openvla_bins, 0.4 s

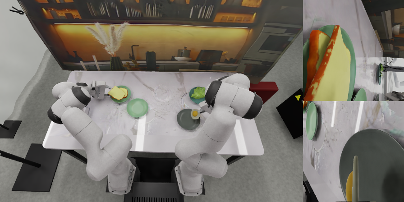R 359 79 1213, -75 49 45, 63 28 73, 4. L -348 -79 1355, 93 5 37, 34 -56 -76, 77. Camera 1183, -2 -53 -85

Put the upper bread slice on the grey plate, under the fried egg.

128 128 128 128 128 128 4 128 128 128 128 128 128 255
